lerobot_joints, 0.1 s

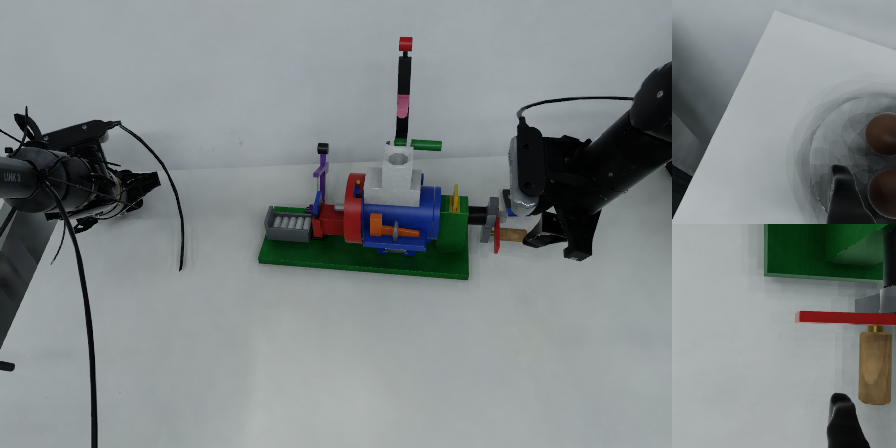R joints 7 116 -77 25 39 -96, 443 -187 65, 29 30 -91, 96 -15 25, 36. L joints 2 133 -85 73 15 -89, 558 361 22, 65 28 -70, 39 -92 -1, 33. Camera -12 20 547, 69 4 -72, 0 -100 -5
{"right_j1.pos": 7.4, "right_j2.pos": 116.4, "right_j3.pos": -77.1, "right_j4.pos": 24.7, "right_j5.pos": 38.6, "right_j6.pos": -95.9, "right_grip.pos": 36, "left_j1.pos": 1.8, "left_j2.pos": 132.7, "left_j3.pos": -84.9, "left_j4.pos": 72.7, "left_j5.pos": 14.5, "left_j6.pos": -89.1, "left_grip.pos": 33}

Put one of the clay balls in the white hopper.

{"right_j1.pos": 7.4, "right_j2.pos": 116.4, "right_j3.pos": -77.1, "right_j4.pos": 24.7, "right_j5.pos": 38.6, "right_j6.pos": -95.9, "right_grip.pos": 36, "left_j1.pos": 1.9, "left_j2.pos": 132.5, "left_j3.pos": -84.6, "left_j4.pos": 74.3, "left_j5.pos": 13.6, "left_j6.pos": -90.5, "left_grip.pos": 34}
